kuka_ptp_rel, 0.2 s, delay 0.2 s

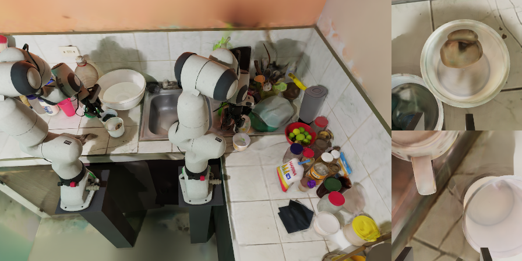R joints -26 -10 -13 -157 -11 138 26, 264 -531 121, -18 3 -98, -81 -57 14, 61. L joints -14 -9 15 -155 -24 141 117, 388 248 143, -5 -30 -95, -99 13 1, 39. Camera -599 -267 1189, 62 -3 -78, -5 -100 0

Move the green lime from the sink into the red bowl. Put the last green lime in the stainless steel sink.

R: PTP_REL {A1 2.99, A2 -1.59, A3 0.86, A4 -1.55, A5 0.97, A6 -0.20, A7 -2.29}
R: GRIP(61.5)
L: PTP_REL {A1 1.52, A2 4.21, A3 0.63, A4 3.58, A5 -2.00, A6 -0.87, A7 5.06}
L: GRIP(38.5)
